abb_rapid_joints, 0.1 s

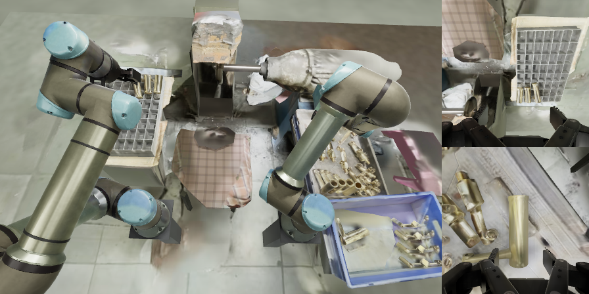R joints 55 -49 108 -150 -91 1, 547 -528 77, 0 0 -100, 58 81 0, 65. L joints 72 -127 113 -103 -81 -15, 373 362 601, 47 1 -88, 1 100 2, 88. Camera -187 33 1217, 46 -1 -89, 2 -100 2
T_ROB_R: MoveAbsJ [55.0,-49.3,108.5,-149.8,-90.6,1.3], vmax, fine, tool0;
T_ROB_R: g_MoveTo 65.2;
T_ROB_L: MoveAbsJ [71.6,-126.5,113.0,-103.3,-81.5,-14.7], vmax, fine, tool0;
T_ROB_L: g_MoveTo 87.6;

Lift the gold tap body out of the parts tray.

T_ROB_R: MoveAbsJ [54.9,-46.9,109.5,-153.3,-90.6,0.7], vmax, fine, tool0;
T_ROB_R: g_MoveTo 50.4;
